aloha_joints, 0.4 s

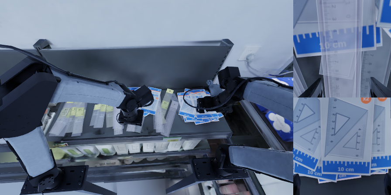R joints -6 67 39 -43 -1 -5, 237 -329 82, 32 0 -95, -1 -100 0, 94. L joints -55 109 65 -38 -8 -43, 223 31 18, 19 -3 -98, -20 -98 0, 54. Camera -89 -1 573, 64 -6 -77, -6 -100 3
[-0.964, 1.896, 1.136, -0.672, -0.141, -0.752, 0.55, -0.097, 1.166, 0.679, -0.759, -0.026, -0.086, 0.96]

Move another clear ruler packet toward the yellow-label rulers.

[-0.962, 1.903, 1.113, -0.652, -0.138, -0.769, 0.40, -0.097, 1.166, 0.679, -0.759, -0.026, -0.086, 0.96]
